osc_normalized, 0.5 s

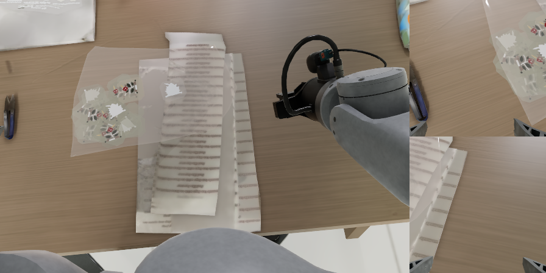R 387 -344 164, 59 17 -79, 23 -97 -4, 53. L 353 187 177, 59 -21 -78, -32 -95 2, 52. Camera -16 -208 850, 44 4 -90, -4 -100 -6

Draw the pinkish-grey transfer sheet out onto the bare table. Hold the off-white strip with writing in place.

[0.028, 0.144, -0.085, -0.022, 0.077, -0.052, -0.14, -0.034, -0.346, -0.075, 0.025, 0.083, 0.008, -0.14]
